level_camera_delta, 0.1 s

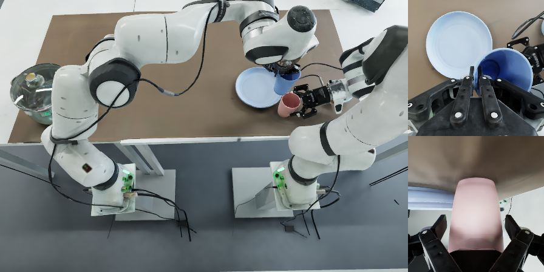R 360 874 522, -90 42 -9, 10 0 -99, 88. L 277 711 567, 15 95 29, 95 -5 -31, 8. Camera 930, 0 92 40, 100 0 0

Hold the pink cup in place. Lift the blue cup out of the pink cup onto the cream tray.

R509499501500501500501 L449505507502487499492
